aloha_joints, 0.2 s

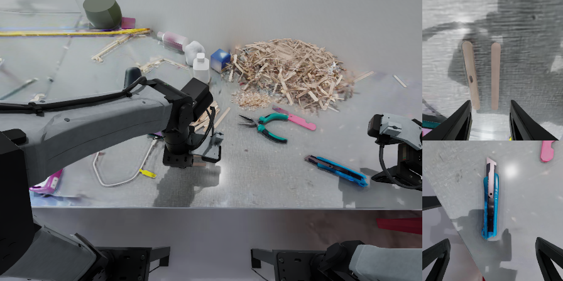R joints -38 92 72 -74 -14 -105, 228 -379 118, 8 24 -97, 91 -41 -2, 97. L joints -33 103 66 -53 0 58, 258 81 32, 0 1 -100, -100 3 0, 43. Camera 58 3 547, 44 1 -90, 1 -100 0
[-0.581, 1.800, 1.145, -0.927, -0.005, 1.017, 0.44, -0.672, 1.604, 1.248, -1.299, -0.244, -1.835, 0.99]

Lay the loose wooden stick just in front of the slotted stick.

[-0.582, 1.723, 1.273, -1.134, -0.002, 1.016, 0.87, -0.672, 1.604, 1.248, -1.299, -0.244, -1.835, 1.00]
